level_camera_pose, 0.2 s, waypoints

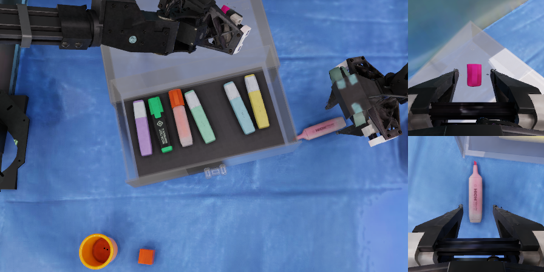R 226 735 210, -43 89 -15, -35 -2 94, 44. L 11 652 388, 41 70 58, 81 1 -58, 47. Camera 782, -3 97 24, 100 3 0
R556684303457589485465498594044 L503663347541570558581501442047

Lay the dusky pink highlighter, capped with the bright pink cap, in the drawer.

R556686302459590483466502594045 L503663347541570558581501441048
